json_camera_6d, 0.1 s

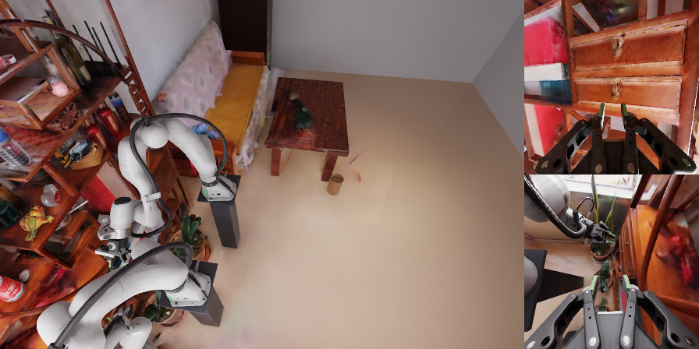R -701 442 1225, -20 95 22, -98 -20 -1, 54. L -769 738 1249, -87 -18 46, -44 70 -57, 39. Camera 1499, 0 -63 -78
{"right": {"position": [-0.701, 0.442, 1.225], "rotation": [-0.035, 0.222, -0.974, -0.979, -0.202, -0.010], "gripper": 0.054}, "left": {"position": [-0.769, 0.738, 1.249], "rotation": [0.214, 0.695, 0.686, -0.444, 0.695, -0.565], "gripper": 0.039}}

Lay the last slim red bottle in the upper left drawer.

{"done": true}
